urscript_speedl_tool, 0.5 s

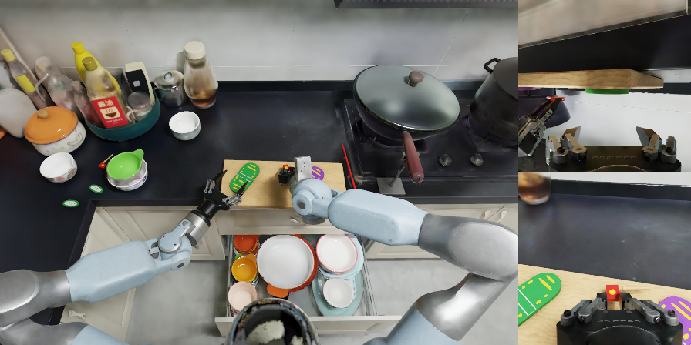R 93 840 609, -13 64 76, 99 1 16, 17. L -72 816 559, 53 5 85, -85 0 53, 79. Camera 891, 0 82 58, 100 0 0

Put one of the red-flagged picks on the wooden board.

speedl(in_tool([0.008, -0.053, 0.074, 0.06, -0.01, -0.06]), a=5) # right
rq_move(255) # right
speedl(in_tool([0.000, 0.000, 0.000, 0.00, 0.00, 0.00]), a=5) # left
rq_move(59) # left
